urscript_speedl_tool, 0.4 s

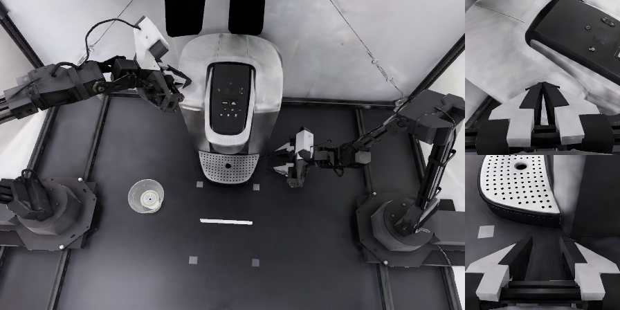R 138 855 392, -89 43 12, 14 0 99, 30. L -94 560 451, 70 56 43, 52 0 -85, 0. Camera 878, 2 90 44, 100 -2 0

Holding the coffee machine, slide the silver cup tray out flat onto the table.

speedl(in_tool([0.020, -0.006, 0.065, 0.00, 0.00, 0.00]), a=5) # right
rq_move(129) # right
speedl(in_tool([0.000, -0.001, 0.001, 0.00, 0.00, 0.00]), a=5) # left
rq_move(255) # left
